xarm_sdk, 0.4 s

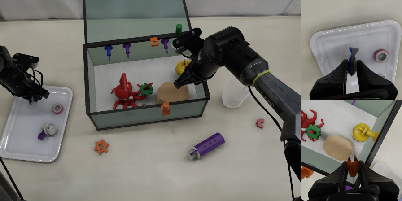R 369 -115 182, 21 12 -97, 54 -84 1, 20. L 377 387 55, -2 -1 -100, -32 -95 2, 17. Camera 3 4 852, 40 1 -92, -2 -100 -1
right.set_servo_cartesian([369.1, -115.5, 181.6, 179.3, -13.9, 33.0])
right.set_gripper_position(167)
left.set_servo_cartesian([376.7, 387.1, 55.3, 179.0, 0.7, -18.9])
left.set_gripper_position(142)

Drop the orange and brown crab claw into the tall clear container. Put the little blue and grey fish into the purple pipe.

right.set_servo_cartesian([366.8, -193.0, 197.5, 179.1, -14.8, 21.3])
right.set_gripper_position(0)
left.set_gripper_position(0)
